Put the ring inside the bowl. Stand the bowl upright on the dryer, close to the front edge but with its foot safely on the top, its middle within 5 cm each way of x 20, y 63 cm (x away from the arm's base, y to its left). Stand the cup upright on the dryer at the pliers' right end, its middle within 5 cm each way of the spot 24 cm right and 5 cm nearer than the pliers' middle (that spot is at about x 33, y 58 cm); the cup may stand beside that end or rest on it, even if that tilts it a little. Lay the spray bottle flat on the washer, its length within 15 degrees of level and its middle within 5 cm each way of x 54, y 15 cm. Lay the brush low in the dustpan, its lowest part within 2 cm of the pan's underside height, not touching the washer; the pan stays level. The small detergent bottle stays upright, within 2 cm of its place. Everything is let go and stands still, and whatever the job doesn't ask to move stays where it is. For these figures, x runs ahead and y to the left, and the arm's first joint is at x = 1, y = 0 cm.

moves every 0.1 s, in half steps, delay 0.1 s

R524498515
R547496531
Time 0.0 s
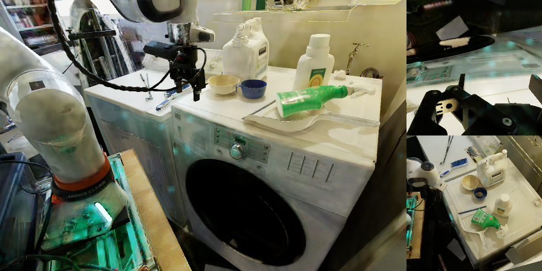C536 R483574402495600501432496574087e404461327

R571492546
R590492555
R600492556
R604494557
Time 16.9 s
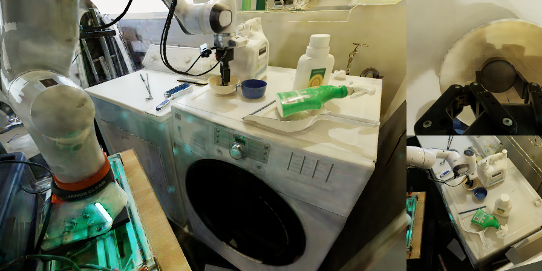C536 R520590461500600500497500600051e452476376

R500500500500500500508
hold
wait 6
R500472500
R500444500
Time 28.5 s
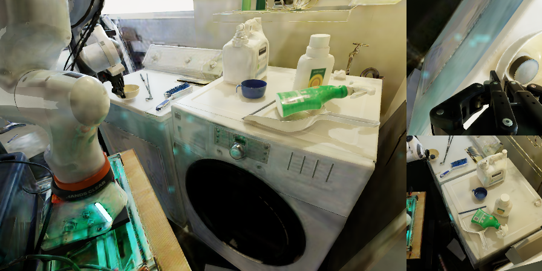C536 R389604490498595531499469595006e424474384

R494506522504504495494
R494504522504504495494
R493502523504504495494
R493506520504504495494
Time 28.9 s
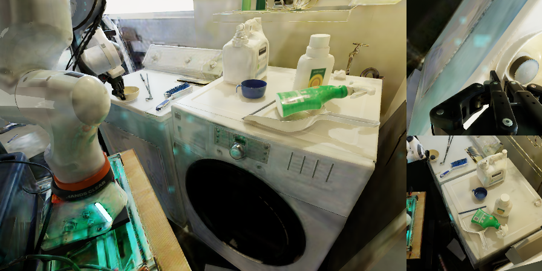C536 R388607491498595531499469595006e424476387

R495504517504504495494
R497504513504506495494
R498504511503506497494
R498504511503504497494
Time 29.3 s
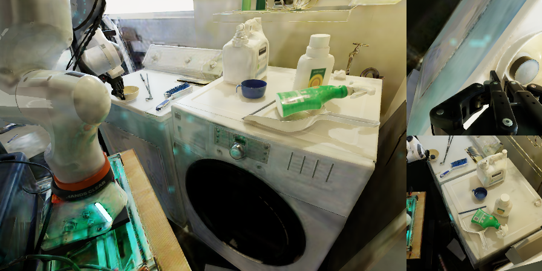C536 R387607492498595531499469595006e423476388

R499502510
R499502510
R499502510
R499502507
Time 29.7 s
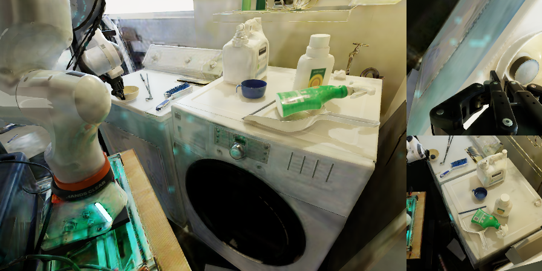C536 R387608493499595532499468595006e423477388

R502502504
hold
hold
hold
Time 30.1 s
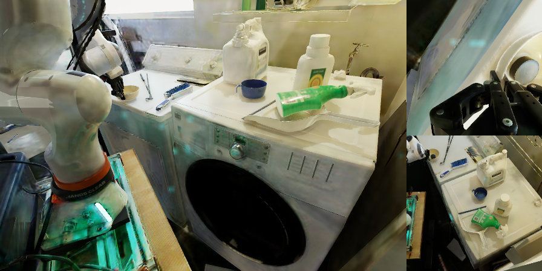C536 R387608494500594533500467594006e422477389

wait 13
R503500497500500500529
R503500497500500500529
R501500498500500500528
R496494502502500501518
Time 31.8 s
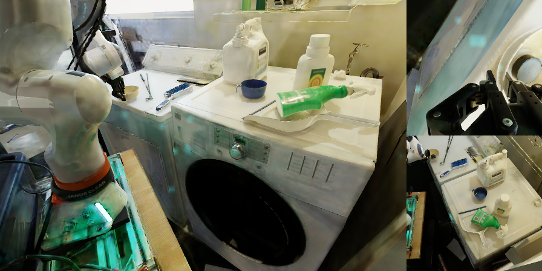C536 R388609493500595532500468595020e422477389

R493486502503500500509
R492486503
R493486505
R493486505
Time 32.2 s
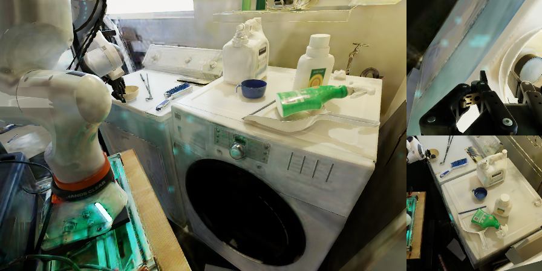C536 R388610493501595532500468595034e422478389

R495486503
R496490502
R497494500
hold
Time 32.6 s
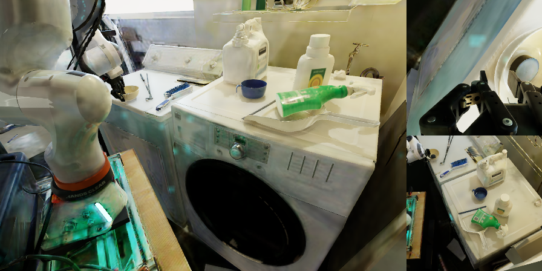C536 R387608494501594533500467594034e422477388

R501476490
R502448483
R508424475
R519410463
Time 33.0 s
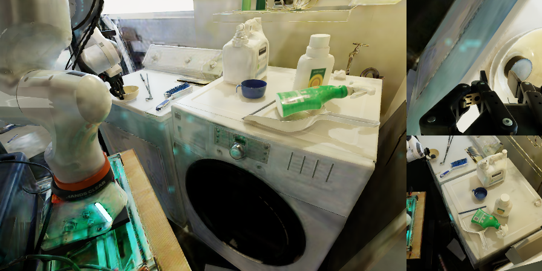C536 R386604494500594534501466594034e422475386

R546422453493498499500
R570438444491496498500
R588462442491496498500
R598478442491496498500
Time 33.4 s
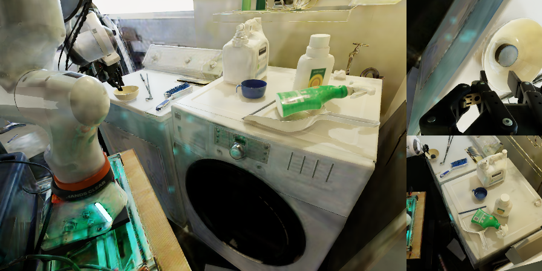C536 R391592491500594534502466594034e422469377

R600486444490496499500
R597488447490494499500
R593488448490494499500
R592486450492494501500
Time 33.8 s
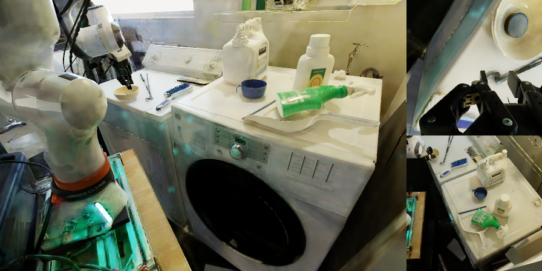C536 R406589486501595531502469595034e423466369

R590486449492494501500
R590484449492494501500
R592484450492494501500
R590484451493496499500
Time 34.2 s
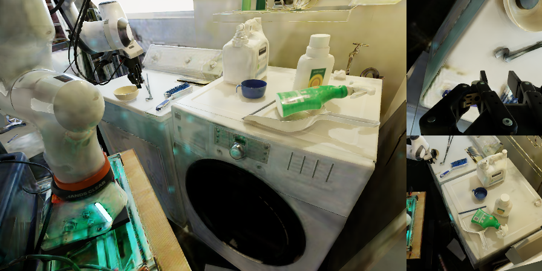C536 R420587481501596528502472596034e423463364

R592484453493496499500
R592484453492496501500
R590484454493494502500
R590484454493494502500
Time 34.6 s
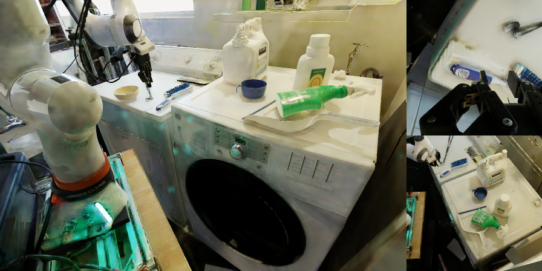C536 R434585476502597525502475597034e423462359

R590486454493494502500
R588486454493494502500
R586486456493494505500
R585486457493494505500
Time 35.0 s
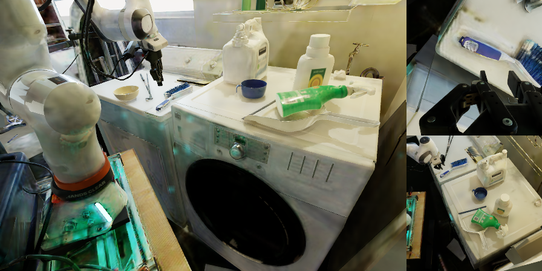C536 R448582471502597522502478597034e424461356

R587484459493494505500
R587484462493494505500
R586482466493494505500
R586482469495494506500
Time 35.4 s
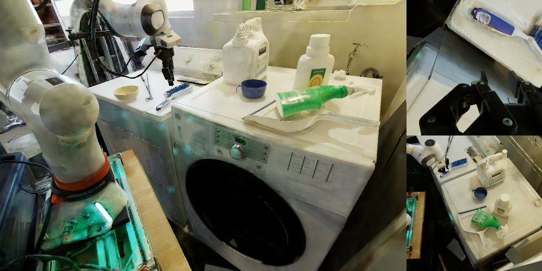C536 R462580464503598519502481598034e425461354

R586482472495494506500
R586482472495494506500
R586482474495494506500
R586484474495494506500
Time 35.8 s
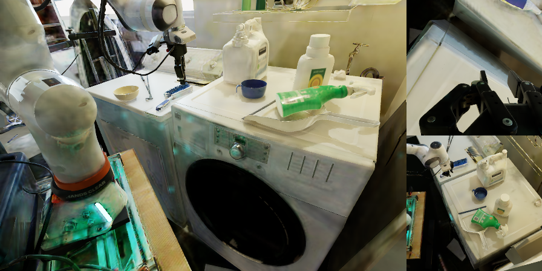C536 R476578459503599516502484599034e426461353

R588486476495494506500
R589488477495494506500
R592490480495492506500
R595494479495492506500
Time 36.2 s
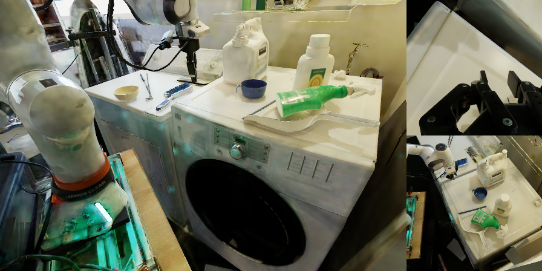C536 R489574454503599514503486599034e428461352

R597496481495492506500
R598498479492492506500
R599498481492492506500
R599498481493492505500
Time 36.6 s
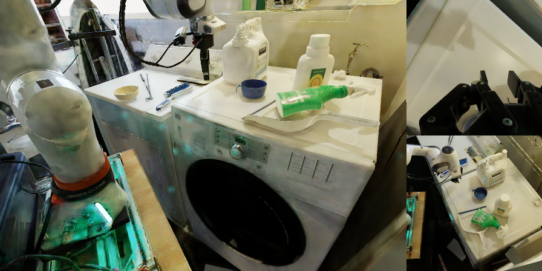C536 R502572449502599512504488599034e432462354

R602498480493492505500
R602498478493492505500
R602500478492492503500
R605502477492492503500
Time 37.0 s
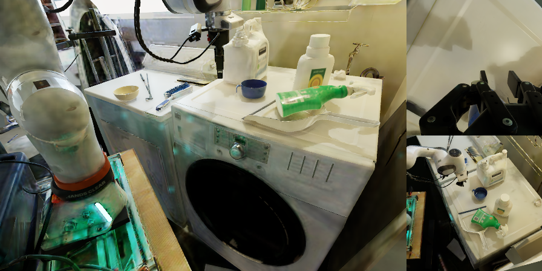C536 R516570445502599510504490599034e437463356

R605508477493490505500
R605510477493490505500
R602516478495490506500
R595518479496492505500
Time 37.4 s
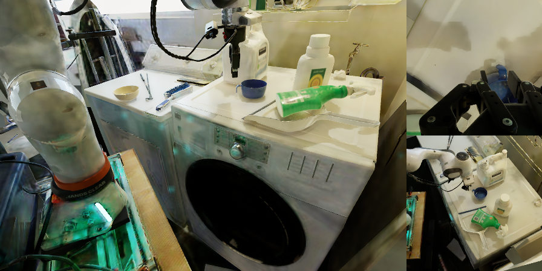C536 R529568440502600508504492600034e443465358

R578518486496492505500
R566518489499492504500
R555518492499490504500
R548518494499490504500
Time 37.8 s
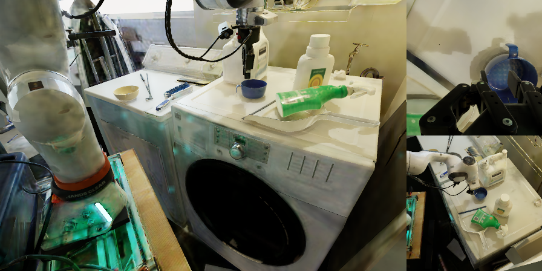C536 R540569437502600507504493600034e448467361

R542516494499492504500
R538516496499492504500
R534516495499492504500
R527514497499492504500
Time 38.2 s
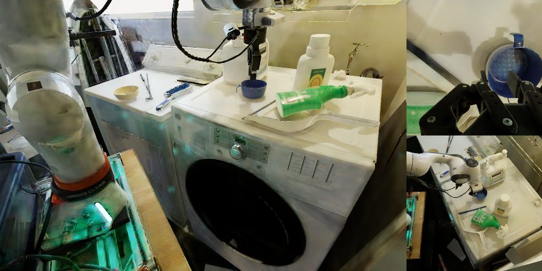C536 R545570435503600507504493600034e451469362

R527514497499492507500
R528514495499492507500
R528516495500492506500
R523516498500492506500
